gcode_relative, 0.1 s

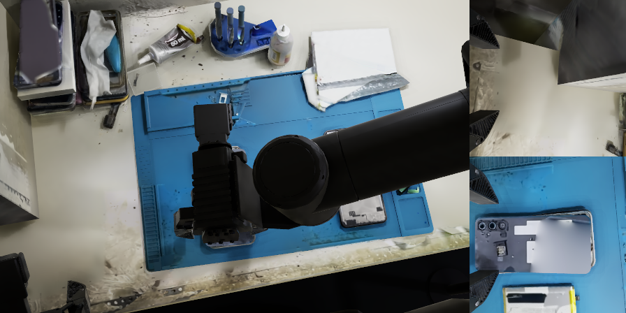R 291 17 16, -1 2 -100, -11 -99 -2, 84. L 237 285 56, 48 17 -86, 12 -98 -13, 80. Camera 151 29 852, 28 -5 -96, -19 -98 0

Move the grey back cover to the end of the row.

T1 G91 G1 X-0.1 Y-0.4 Z0.1 A0.0 B0.0 C0.0 S84.7
T2 G91 G1 X0.0 Y0.0 Z0.0 A0.0 B0.0 C0.0 S78.7
